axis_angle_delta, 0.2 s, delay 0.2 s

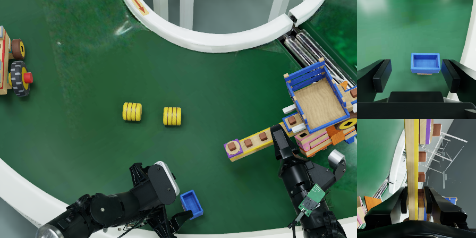R 432 -96 147, 89 45 -8, -8 33 94, 26. L 281 74 78, 46 -56 -69, -80 -60 -4, 70. Camera 10 22 1019, 42 9 -90, 20 -98 0

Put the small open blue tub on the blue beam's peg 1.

right position: -0.4 0.4 0.2; rotation: -0.35 -0.65 0.67 1.5; gripper: 0.0
left position: -1.0 -0.6 -0.7; rotation: -0.12 0.85 -0.51 3.1; gripper: 7.1
